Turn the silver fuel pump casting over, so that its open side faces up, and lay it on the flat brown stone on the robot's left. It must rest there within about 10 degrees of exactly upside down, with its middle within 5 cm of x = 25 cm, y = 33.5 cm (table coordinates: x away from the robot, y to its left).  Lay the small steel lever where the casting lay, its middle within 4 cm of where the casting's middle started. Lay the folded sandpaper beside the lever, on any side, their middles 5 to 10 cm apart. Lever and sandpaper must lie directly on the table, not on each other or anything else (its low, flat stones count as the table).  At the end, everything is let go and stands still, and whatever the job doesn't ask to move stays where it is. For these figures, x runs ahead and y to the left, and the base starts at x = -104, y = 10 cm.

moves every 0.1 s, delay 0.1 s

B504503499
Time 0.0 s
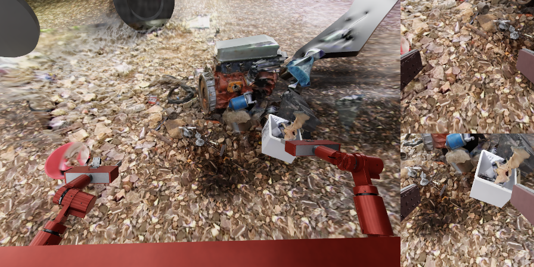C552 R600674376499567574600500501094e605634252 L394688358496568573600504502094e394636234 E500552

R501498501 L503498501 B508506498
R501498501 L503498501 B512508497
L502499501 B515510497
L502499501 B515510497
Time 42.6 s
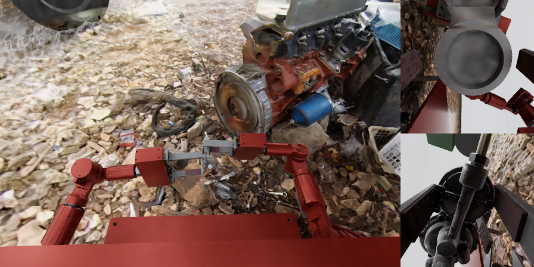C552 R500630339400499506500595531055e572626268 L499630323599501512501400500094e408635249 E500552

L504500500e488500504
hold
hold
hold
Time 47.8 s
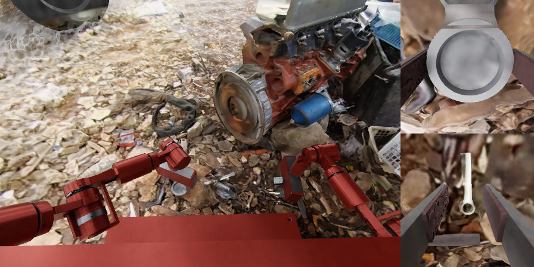C552 R586714332500600499513501599035e610628271 L474708335503600496591496459076e430607291 E500552

hold
hold
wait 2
L499502501
L500504501
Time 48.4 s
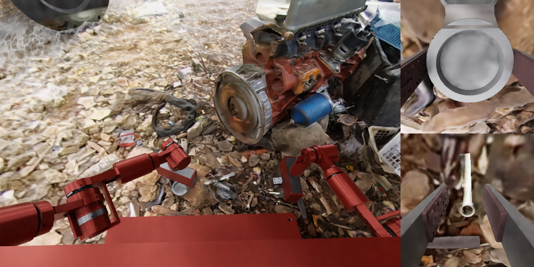C552 R586715332500600499512501599035e609628271 L474708336503600496591496459076e431607291 E500552

L500504500
L500504500
L500503500
L500502501
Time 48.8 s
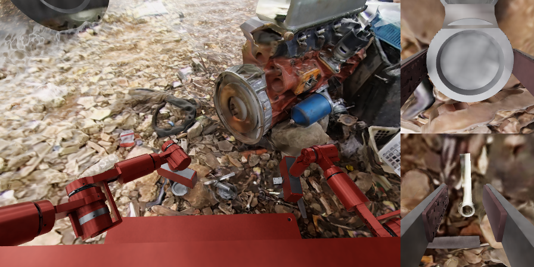C552 R586715332500600499512501599035e609628271 L474709336503600496591496459076e432606291 E500552

L500503501
L500503501
L500500500
L500500500
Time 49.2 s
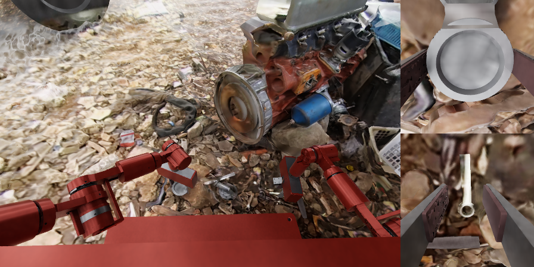C552 R586715332500600499512501599035e609628271 L475710336503600496591496458076e433605292 E500552

hold
hold
hold
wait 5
L500501500500500500518
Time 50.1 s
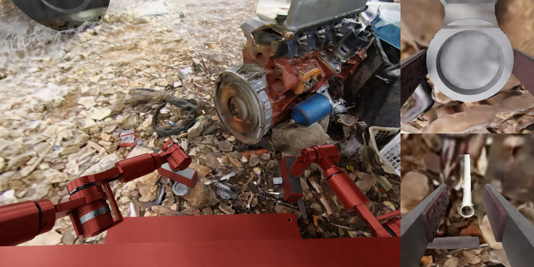C552 R586715332500600499512501599035e609628271 L475710336504600496591495458076e433605292 E500552

L500501500500500500518
L500500500500500500513
hold
hold
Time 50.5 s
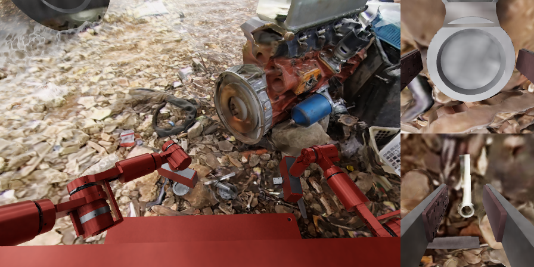C552 R586715332500600499512501599035e609628271 L475710336503600496591495459093e432605292 E500552

hold
L500495500
L500489500
L498481501
L498474501
L497467501
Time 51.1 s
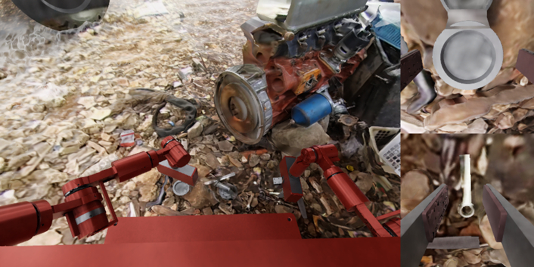C552 R586715332500600499512501599035e609628271 L475703337504600497591495458093e428607292 E500552

L498461501
L498465502
L498470502
L498479501e500499501
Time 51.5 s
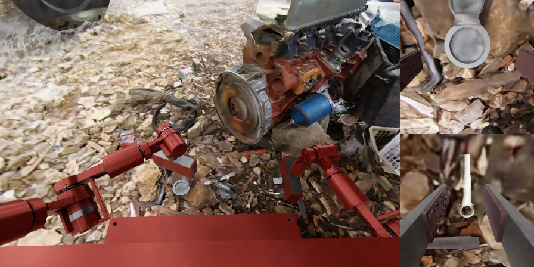C552 R586715332500600499512501599035e609628271 L475688337503600496591495458093e423608293 E500552

L500486501e502500500
L500493501
hold
hold
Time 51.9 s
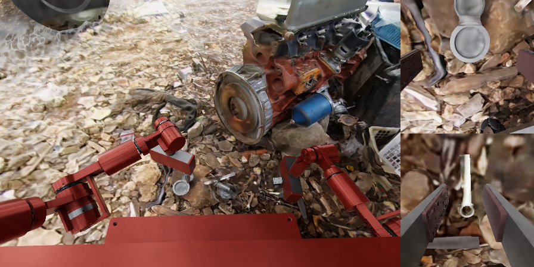C552 R586715332500600499512501599035e609628271 L473683338503600497591496458093e423607294 E500552

hold
R501503500500499500500
R501504500
R500504500500499500500
R500504500
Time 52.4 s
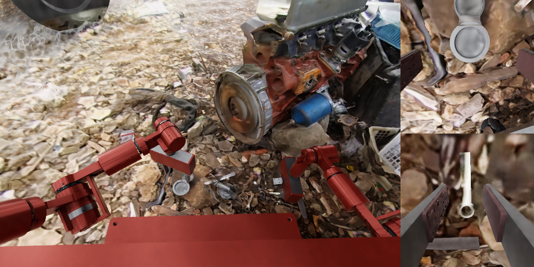C552 R587716332501600499511501599035e609628271 L474683338503600497591496458093e423607294 E500552

R500503500
R501504500500498500500
R501504500
R501504500
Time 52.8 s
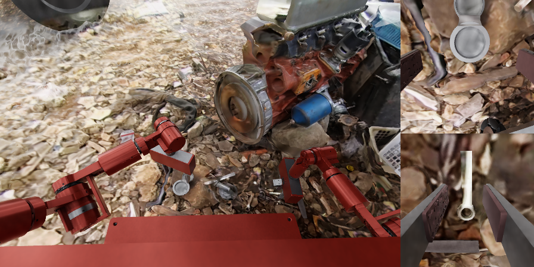C552 R587718332501600499509501600035e609628271 L474683338503600497591496458093e423607294 E500552

R500504500500499500500
R500503501
R500503501
R500504500
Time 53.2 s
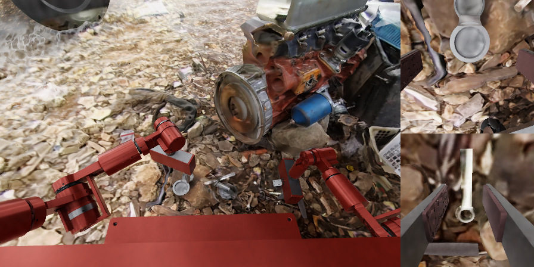C552 R587719332501600499508501600035e609628271 L474683338503600497591496458093e423607294 E500552

R500503500
R500502500
R500503500
R500503500
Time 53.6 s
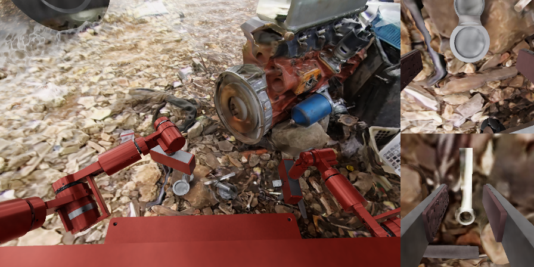C552 R587720332501600499508501600034e609628271 L474683338503600497591496458093e423607294 E500552

R500500500
hold
hold
R500499500
